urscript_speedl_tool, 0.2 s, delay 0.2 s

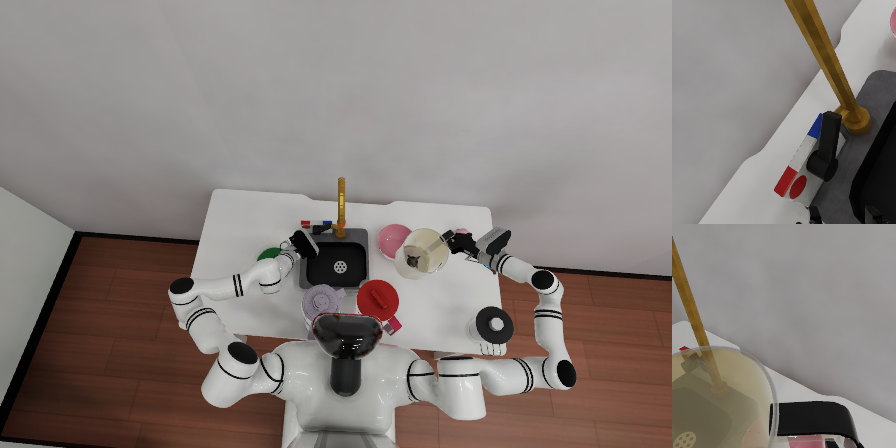R 361 1066 444, -51 58 64, 81 5 59, 11. L -118 1163 468, 19 75 63, 53 46 -71, 40. Camera 1345, 0 91 42, 100 0 0

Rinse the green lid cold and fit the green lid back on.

speedl(in_tool([-0.118, 0.007, 0.074, 0.02, 0.01, 0.08]), a=5) # right
rq_move(255) # right
speedl(in_tool([-0.133, -0.005, -0.005, -0.15, -0.12, -0.48]), a=5) # left
rq_move(92) # left
